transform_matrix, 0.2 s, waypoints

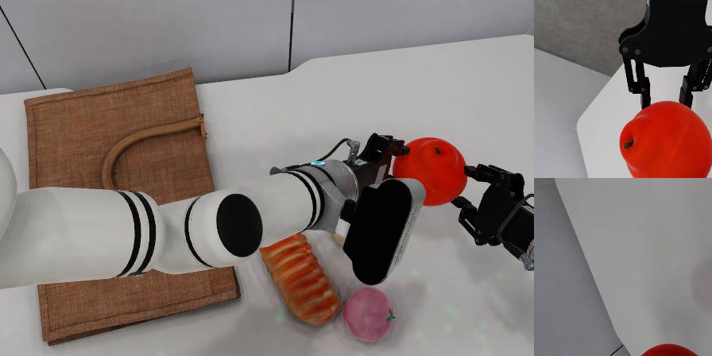R 377 -218 148, 80 18 -58, -60 31 -73, 35. L 416 -135 160, 40 -68 -61, -60 31 -74, 35. Camera 116 71 782, 44 -8 -89, -17 -99 0
right matrix: -0.053 -0.604 0.795 0.377 -0.933 0.314 0.176 -0.218 -0.356 -0.733 -0.580 0.148; gripper: 0.035
left matrix: -0.691 -0.600 0.402 0.416 -0.665 0.309 -0.680 -0.135 0.284 -0.738 -0.613 0.160; gripper: 0.035

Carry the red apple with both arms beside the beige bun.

right matrix: -0.051 -0.598 0.800 0.353 -0.923 0.334 0.191 -0.229 -0.382 -0.729 -0.569 0.141; gripper: 0.034
left matrix: -0.720 -0.596 0.356 0.384 -0.622 0.327 -0.711 -0.167 0.308 -0.733 -0.606 0.148; gripper: 0.034
